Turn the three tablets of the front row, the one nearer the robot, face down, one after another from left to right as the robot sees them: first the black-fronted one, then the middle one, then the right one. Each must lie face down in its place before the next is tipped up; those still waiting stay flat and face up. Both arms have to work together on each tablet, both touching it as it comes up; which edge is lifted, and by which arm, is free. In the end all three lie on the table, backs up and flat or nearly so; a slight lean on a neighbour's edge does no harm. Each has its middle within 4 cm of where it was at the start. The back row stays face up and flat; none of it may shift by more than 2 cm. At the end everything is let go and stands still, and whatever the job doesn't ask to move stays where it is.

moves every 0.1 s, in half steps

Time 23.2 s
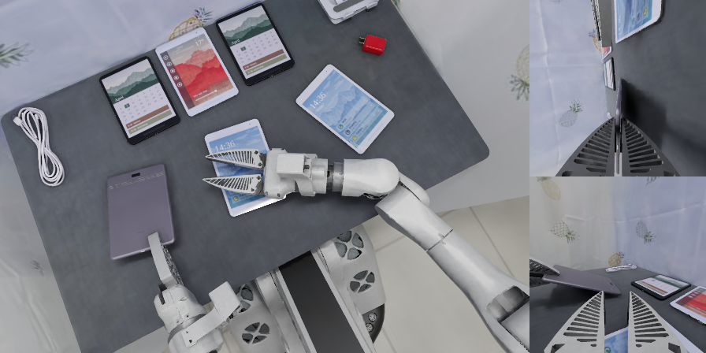C579 R468677288402518507508501600039e594642209 L442677253454531583505594468008e478635101 E500533

R513500510 L506506505
R515502511 L505510502
R512500512 L505510502
R507498508 L507508503
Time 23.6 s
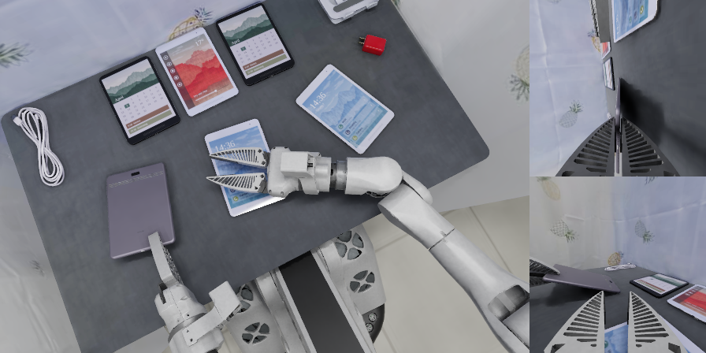C579 R470678289402518507508501600039e594641210 L442678253454530583504595468008e478636102 E500533

R504496506 L507504503
R504496506 L507502503
R504498506 L507502503
R504498506 L507502503
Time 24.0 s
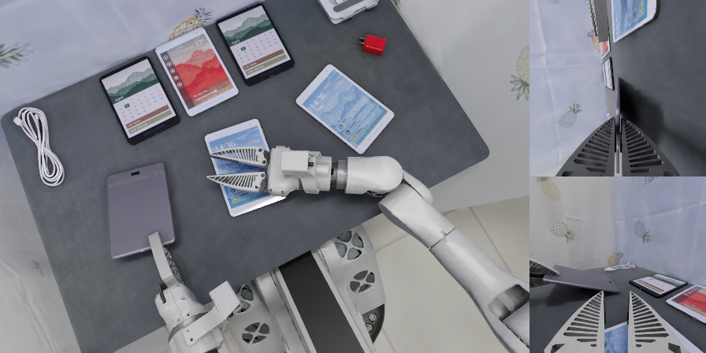C579 R470678289402518508508501600039e594641210 L442678253454531583504594467008e478636102 E500533

R503498503 L507500503
L505500502
L504500502
hold
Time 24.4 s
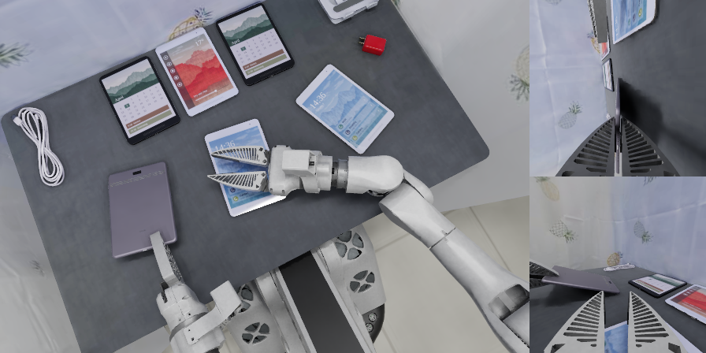C579 R470678290402518508508501600039e594641210 L442678254454531584504594467008e479636102 E500533

hold
hold
L502500501500500500540
L500500500500500500540
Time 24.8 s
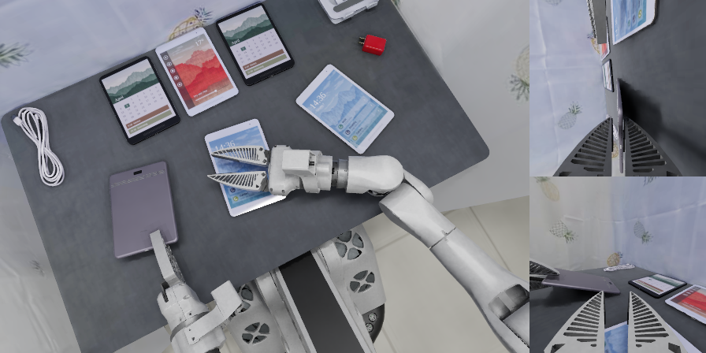C579 R470677290402517508508501600039e594641210 L443678254455531584504594467029e479636102 E500533

L498498499500498500540
L498498499502498501540
L498498499502500501540
L496502498500500500540
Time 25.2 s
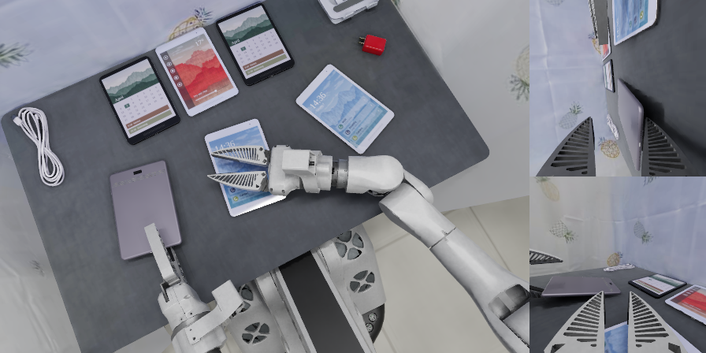C579 R470677290402517508508501600039e594641210 L443678254455530584504595468090e479636102 E500533

L496502498500500500524
L498500499500500500510
hold
hold
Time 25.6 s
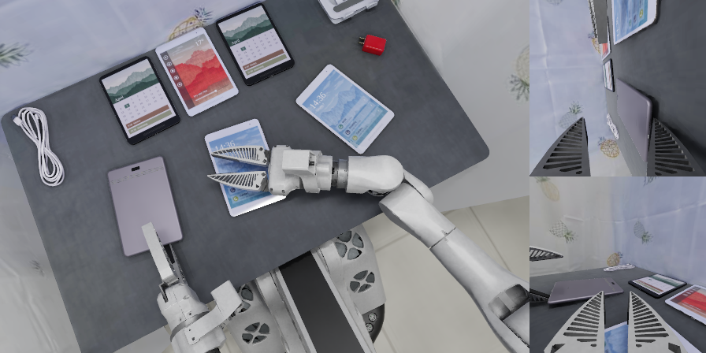C579 R470677290402517508508501600039e594641210 L443678254454530584504595468106e479636102 E500533

hold
L506500492
L512500483
L516500474
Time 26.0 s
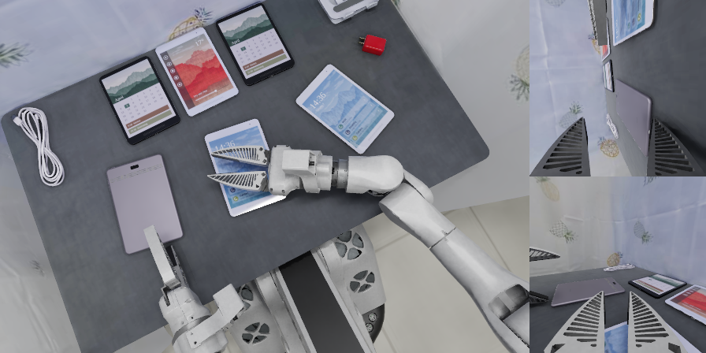C579 R470677290402517508508501600039e594641210 L444678252455530584504595468106e480635100 E500533

L516500470
L519498467
L520494465
L518482471
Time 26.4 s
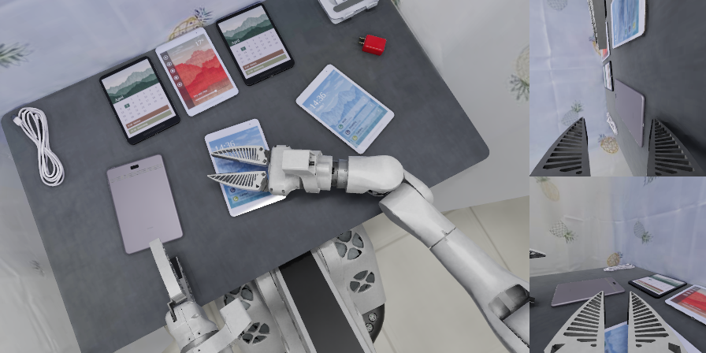C579 R470677290402517508508501600039e594641210 L447676246455530584504595468106e481633095 E500533

L513472475
L510462483
L506456487
L501472494
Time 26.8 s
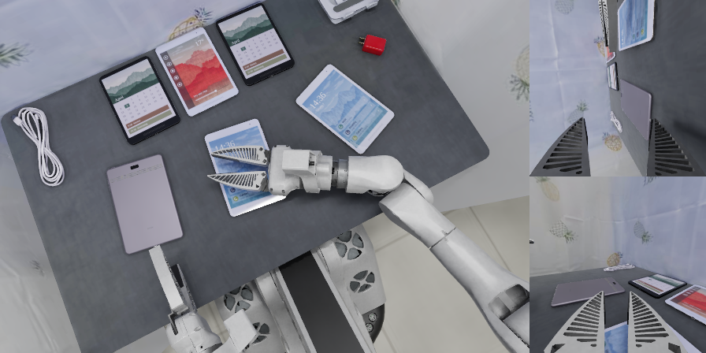C579 R470677290402517508508501600039e594641210 L450670243455530584504595468106e481631091 E500533

L497490497
L497498497
hold
hold
hold
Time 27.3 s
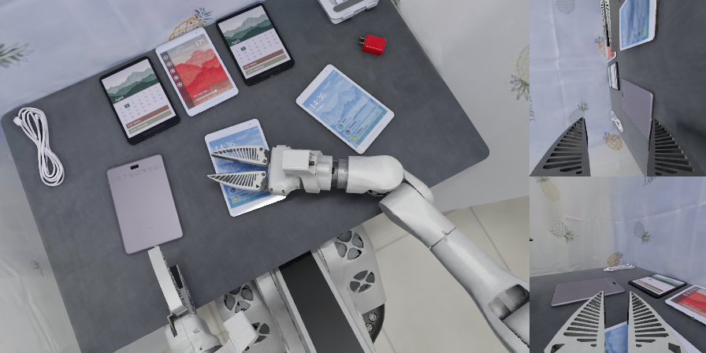C579 R470677290402517508508501600039e594641210 L450668243455530584504595468106e481630091 E500533

hold
hold
hold
R504502502499504497500 L513504495507502494460
R509504504498506495500 L529508489515504487460
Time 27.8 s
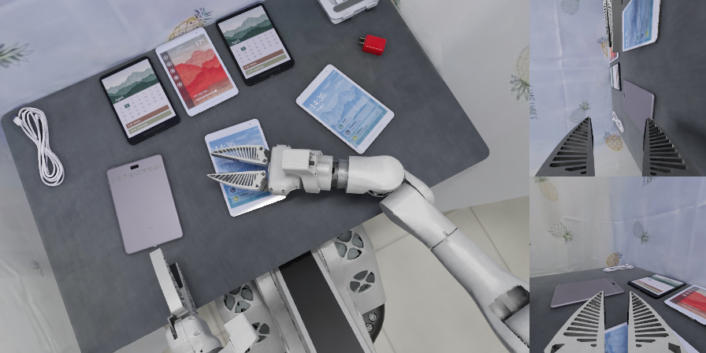C579 R471677290402518509509501600039e595642209 L451668242456528585507596472075e482629089 E500533

R517510506500508491500 L548518480519506482460
R521514507500510489500 L561522477521508479477
R523514508499512488500 L567524473520510476486
R523516508498510490500 L570524472520512476500
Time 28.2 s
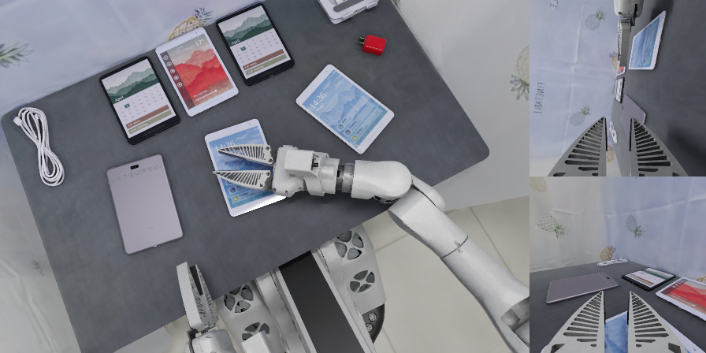C579 R474678292404525515516501599039e600644205 L463671238465520591520597487039e485625082 E500533

R516512503499506493500 L547518479511508485500
R517512506499508493500 L547518479511508485500
R520512509498510490500 L558516478517510477500
R515510505499506493500 L543516482510508483500
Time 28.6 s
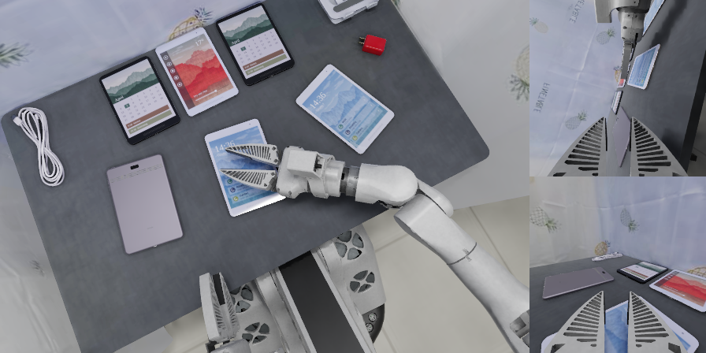C579 R477679293406529520521502598039e603645203 L472673235472515595531595494039e486621078 E500533

R515510507499506493500 L546516481510508483500
R519512511498510490500 L559516476517510477500
R515510507499508493500 L545514483512508483500
R517510506499506493500 L547514484510510483500
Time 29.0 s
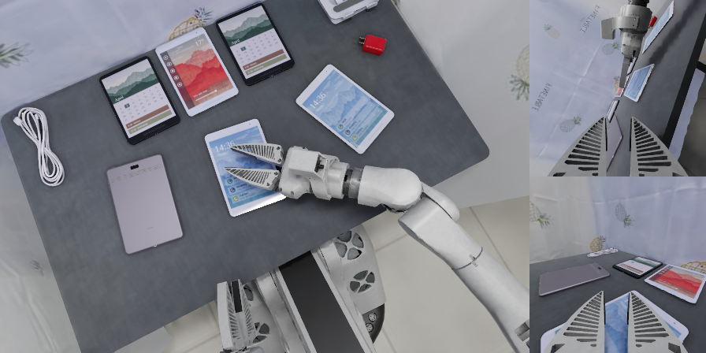C579 R480680294409534523525502597039e605645201 L481676231478510597542591500039e485620077 E500533

R520510509500508491500 L557514480513512475500
R516508507499508493500 L548514482510510483500
R514510504498506495500 L538510484508508486500
R515510507499506493500 L537508486508508482500
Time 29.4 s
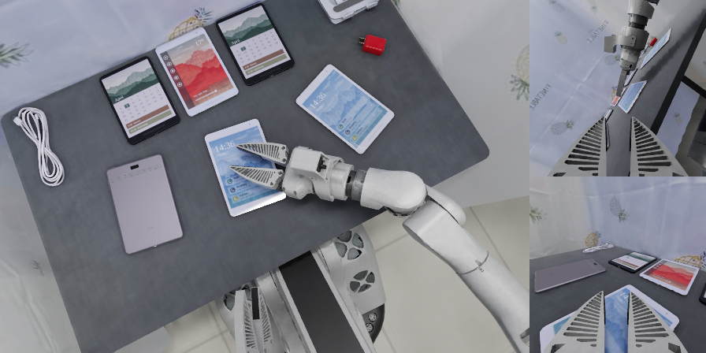C579 R483681295412538527530502595039e606645199 L491678227486504599554584504039e484619077 E500533

R514508508499506493500 L536508488507508484500
R512506508500506496500 L530506492508506488500
R508506506 L518504495506504492500
R505506502499502497500 L512502497504504491500
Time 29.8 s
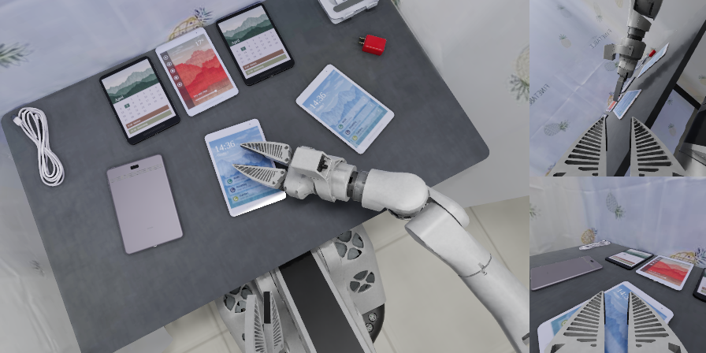C579 R485682296413541529533502594039e606646199 L496680225491501600561579505039e483620079 E500533

R507504503500504496500 L515502496504504491500
R506502505 L515502496504504491500
R505504504 L512502497504504491500
R506506505499504497500 L512500497504504491500
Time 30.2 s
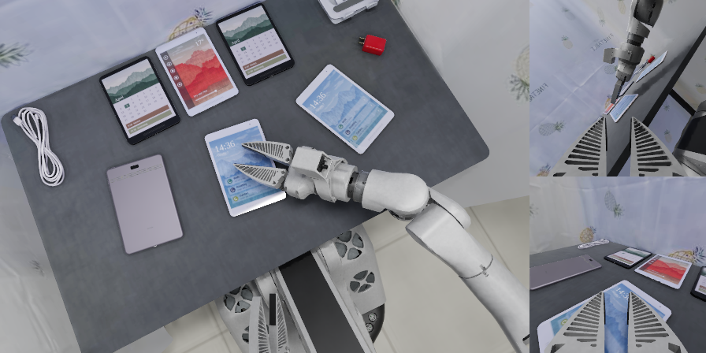C579 R485682296415542530534502594039e607646198 L499680224494499600565575505039e481621080 E500533

R506506505 L512500497504504491500
R505504502 L510500498503504493500
R503504503 L504500500
R501504503
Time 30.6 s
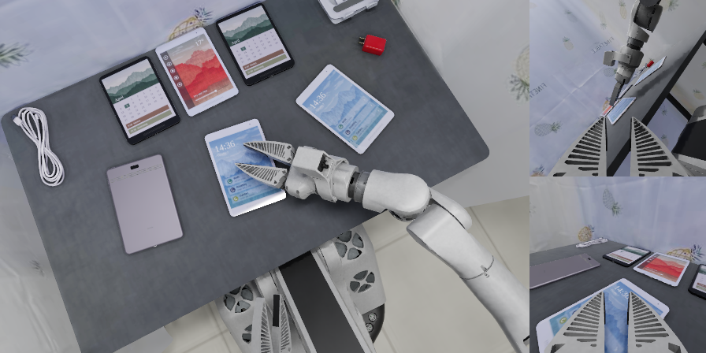C579 R486682296415543531535502594039e607646198 L501681224496498600568573504039e481621081 E500533

R501502503
hold
hold
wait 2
R501518498 L500498500503500475500
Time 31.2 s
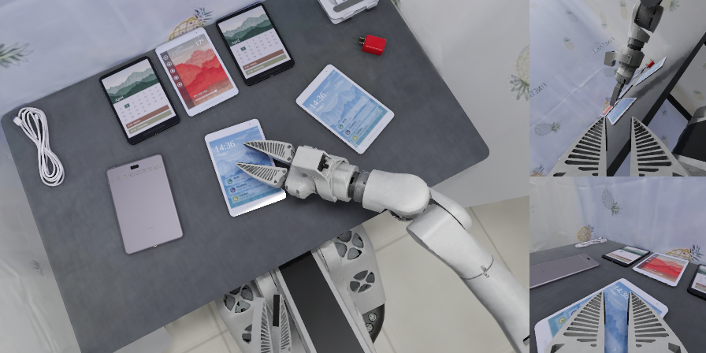C579 R486683297415543531535502593039e607646198 L501680224495498600571570505039e480622081 E500533

R501534498 L500500500504500447500
R500534496 L504498500505502421500
R498528495 L504496502508502405500
R500520496 L504494502510500401500
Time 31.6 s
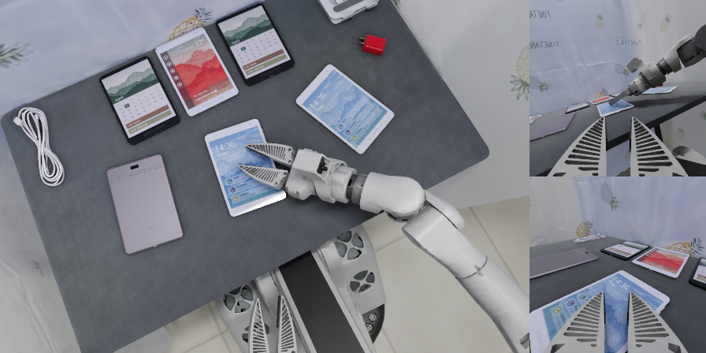C579 R487689297415543532536502593039e606646197 L501681224493498600598516507039e478624084 E500533

R501514494 L501494503509500407500
R501512494 L500492504505502445500
R505512480 L500490504506502448500
R505512480 L502494501505502454500
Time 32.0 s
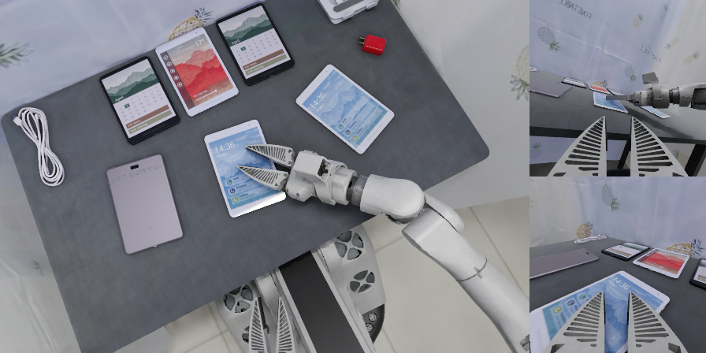C579 R487689296415542532536501593039e607646196 L502680224492499600594468507039e476626089 E500533

R507512475 L498490504507502451500
R506512483 L499496502505500456500
R512512468 L502488505506500448500
R510512474 L501492503504500453500
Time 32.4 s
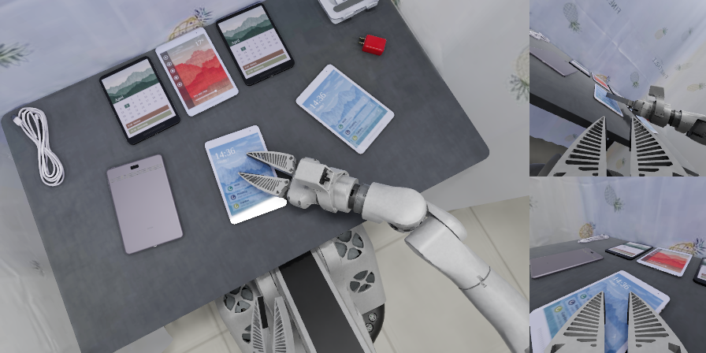C579 R487689293415542532536501593039e608647194 L501681223491500600578438507039e474627091 E500533

R512512464 L502488505506502448500
R512512475 L503494503506502452500
R516512461 L509492504506502443500
R512512473 L508496501504502453500
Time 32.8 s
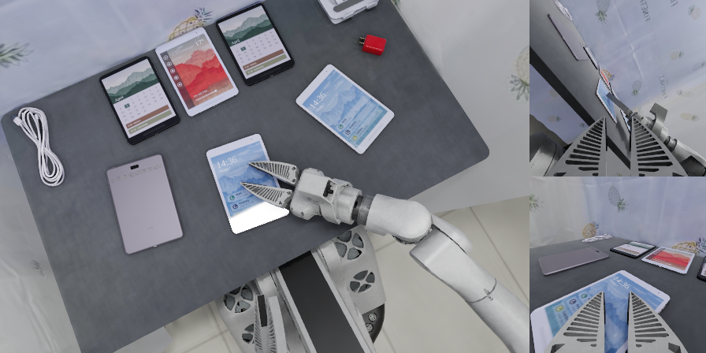C579 R489689287415542532535501593039e611647189 L500680224489500599550414505039e471626092 E500533

R516512461 L511492500507504437500
R520512447 L504496500505502426500
R522512437 L513492499505502430500
R522512437 L512504503504502462500
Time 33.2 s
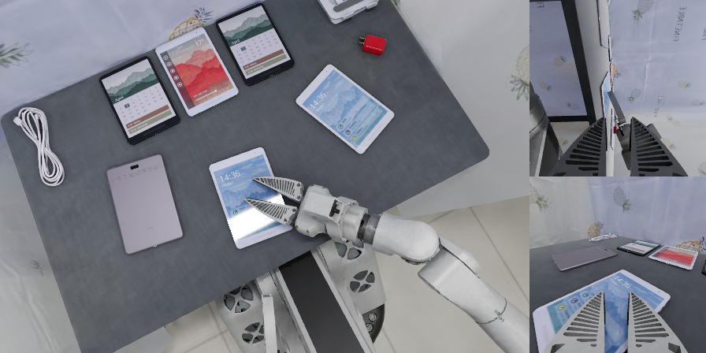C579 R492689277415542532535501593039e616647181 L500680224490501600504400502039e469623091 E500533

R523512436 L507516508502502490500
R521512435 L500536515
R521512435 L502546521
R519512434 L502542519
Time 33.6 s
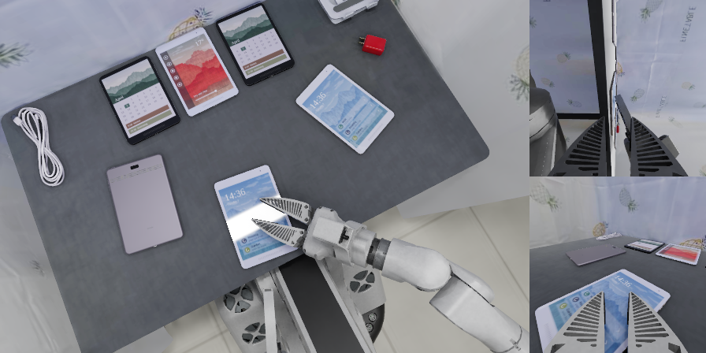C579 R495689267415542532536501593039e621646172 L501686226491501600502400502039e471627093 E500533

R519512434 L501530516
R513512453 L502516510
R510512458 L502504505
R510512458 L504498502
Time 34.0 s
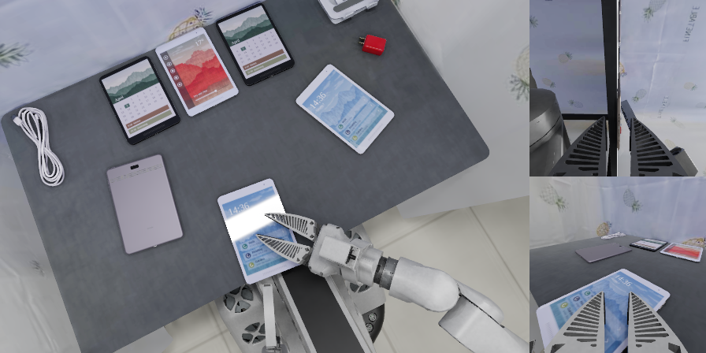C579 R497689259415542532536501593039e626644165 L500691228490501600502400501039e473630096 E500533

R509512456 L504496502
R507512466 L504496502
R507512470 L504498502
R508512473
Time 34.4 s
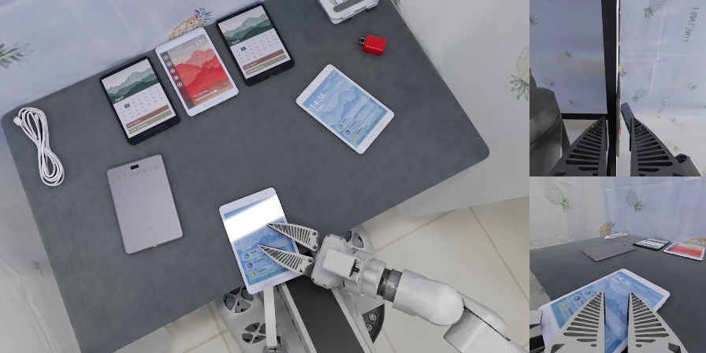C579 R499689253415542532536501593039e628642161 L501691228491501600502400501039e473630096 E500533

R507512475
R504512476
R504512477
R505512478
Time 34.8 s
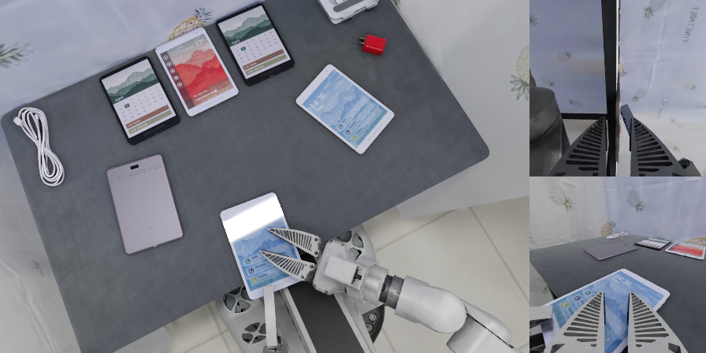C579 R500689250415542532536501593039e630641159 L501690228491501600501400501039e473630096 E500533

R505512478
R504512482
R501512487
R502512490
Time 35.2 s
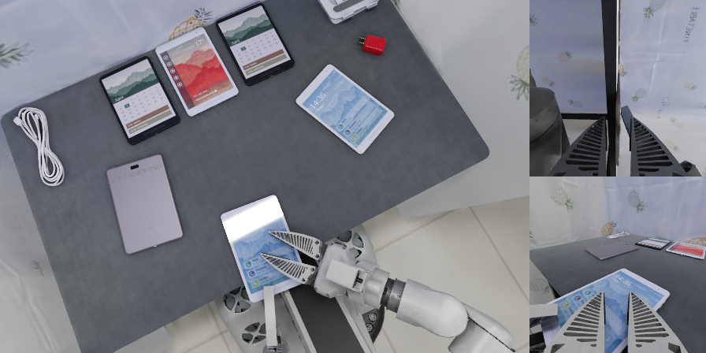C579 R500689249415542532536501593039e630640158 L501690228491501600501400501039e473630096 E500533

R502512490
R502510490
R502510490
R501512492
R501510492
R501510492
R501510492
R501510492
R501510492
R501510492
R501510494
R502512495 L497500501
R504512495 L497500503
R504514495 L494500504
R506514496 L491500505
R506514496 L494500504500500500461
R504514495 L495502502500500500461
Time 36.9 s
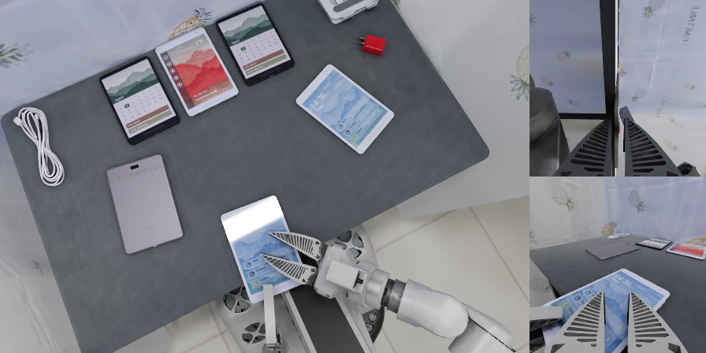C579 R500689249415541532536501593039e630640158 L500690229491501600501400501013e473630096 E500533

R504514495 L496502500500500500482
R505514498 L497498501500500500493
R505514498 L497498501500500500493
R505514498 L496498500500500500493
R503508499 L497492501499500506493
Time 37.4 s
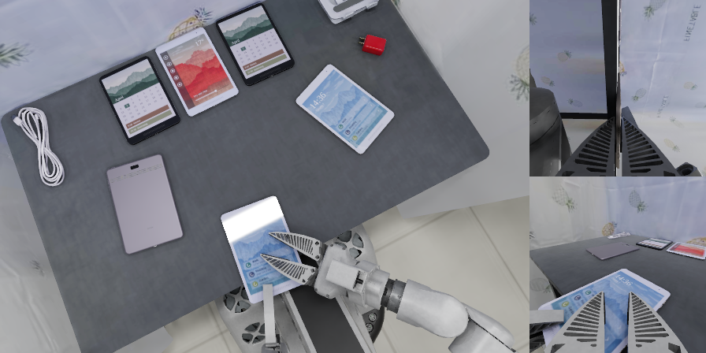C579 R500689248415541532536501593039e630640158 L500691229491501600502400501008e473629096 E500533

R498502499 L497486501499498513493
R497490501 L497474501499498522493
R497482501 L497466501500500529493
R497472507 L497458507500500533492
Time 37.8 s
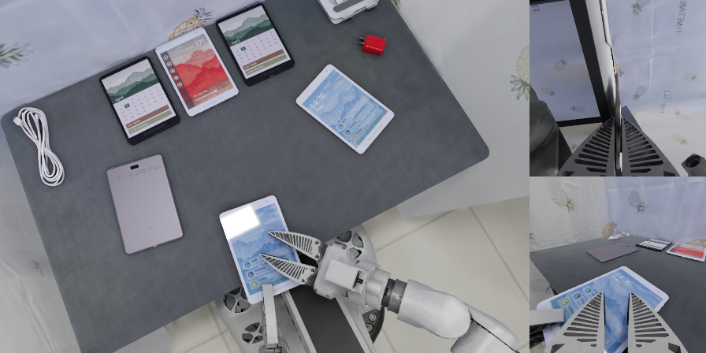C579 R499686249415543532536501593039e630641159 L500687229491502600518402503008e472628095 E500533

R494464513 L496456514501500538492
R491458520 L495452522502500540492
R488458525 L495452526500500539492
R485456533 L491450533500500539493
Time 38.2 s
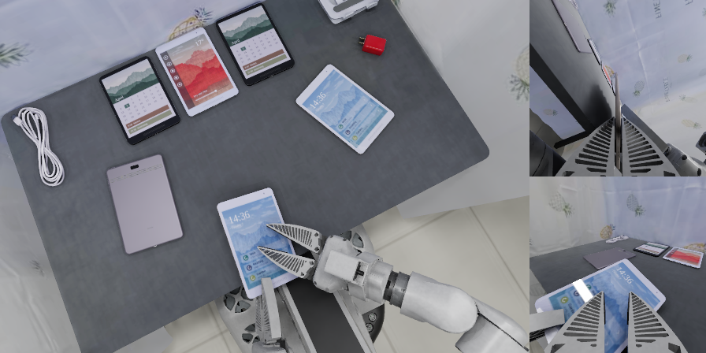C579 R498679253416544532536501593039e628642162 L499680234490502600545411506008e471628095 E500533

R483454536 L492450536502500540493
R483454538 L492452538502502538492
R483454538 L493452541502502538492
R483456536 L495456540502502540492
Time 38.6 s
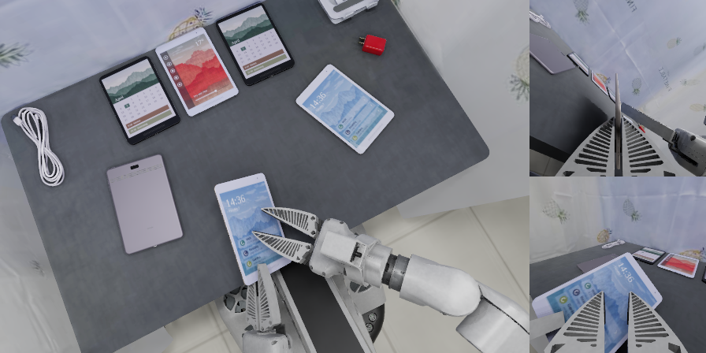C579 R496672261416544532536501593039e624645169 L496674241490500600568427507008e468628098 E500533

R484460535 L497462536502502540492
R486462526 L498466530500502539492
R487464523501500503500 L500468524500502539492
R487466518502500505500 L502472521500502539492
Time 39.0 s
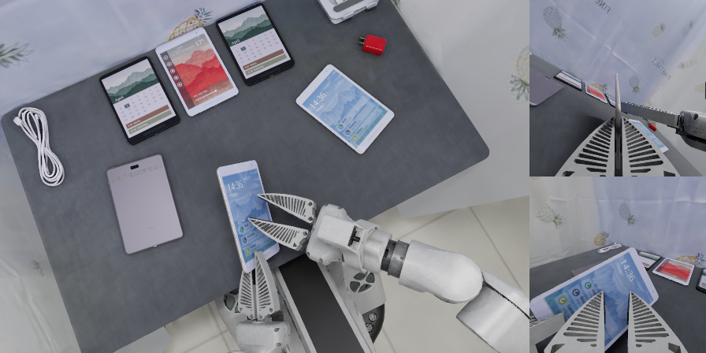C579 R494666266416543532536501593039e620646175 L495669247491499600586450508008e466627099 E500533

R488466517503498508500 L504474520500502539492
R492470518502498510500 L504480520498502539492
R492474518502498510500 L503484521498502539492
R494478519504498511500 L502488521496504538492
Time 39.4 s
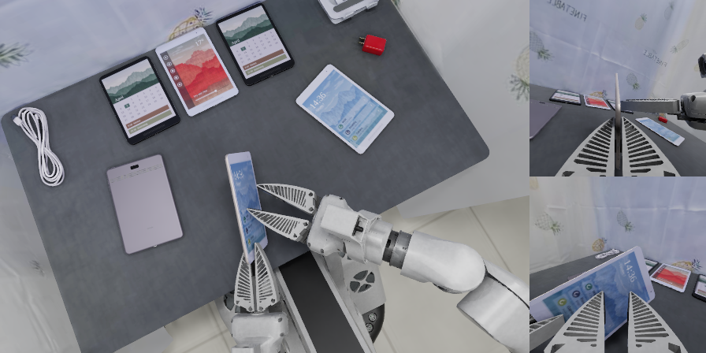C579 R494663271414539533536501593039e619646177 L494666251491499600597476508008e464626101 E500533

R495478520504498511500 L501490522496504538492
R498482519504498511500 L503492521495502540492
R498486519503498512500 L501494522493502539492
R499488522503498512500 L501494522492504538492
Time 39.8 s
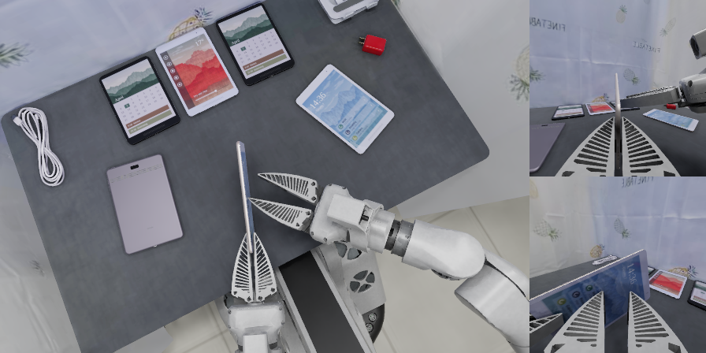C579 R494662275412534534536501593039e619646177 L493665255492501600600500508008e461625102 E500533

R499490522503498512500 L501496522492504538492
R497494521504498511500 L499498522492504538492
R497494521504500511500 L498498523491504540492
R496496523503500512500 L498498523491504540492
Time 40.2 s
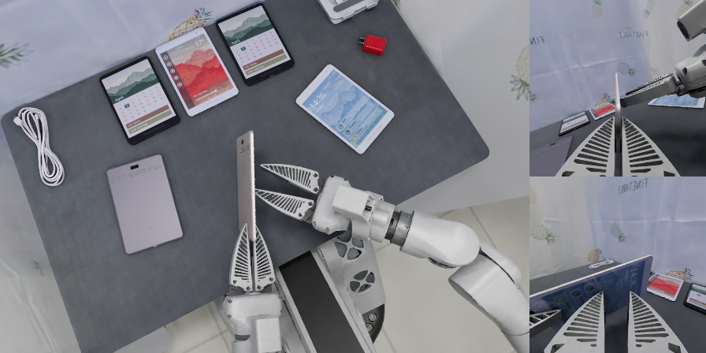C579 R495663280410527535537501593039e618647178 L491666260494506600595532504008e458624105 E500533

R497498521503498512500 L498500523490504537492
R499504522504498511500 L499504522490504537492
R500506524505498509500 L499506522490506537492
R500506524503498508500 L498504523490506537492e479494532
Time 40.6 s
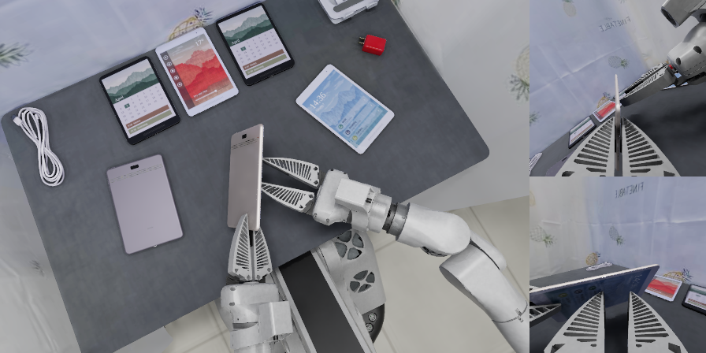C579 R496667284409522535536501593039e617647179 L491668263494512599585553499008e455623109 E500533

R500502524503500508500 L496500523490506537492
R500502524503500508500 L496498524492508538492
R501504522504500506500 L495498522492508538492
R502506521 L493498521490508537492
